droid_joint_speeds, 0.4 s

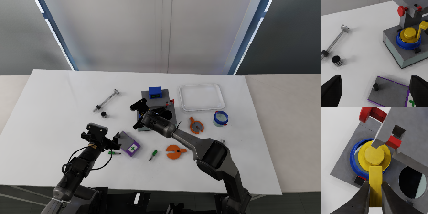R joints 58 119 -103 -26 56 29, 363 76 147, 53 10 -84, 53 -82 24, 14. L joints -15 43 -23 5 17 -5, 248 240 205, 84 -16 -52, -25 -96 -11, 80. Camera -107 9 960, 55 1 -84, 4 -100 1

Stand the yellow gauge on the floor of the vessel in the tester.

[-0.06, -0.02, 0.10, 0.09, -0.13, -0.02, 1.00, 0.00, 0.00, 0.00, 0.00, 0.00, 0.00, 0.19]
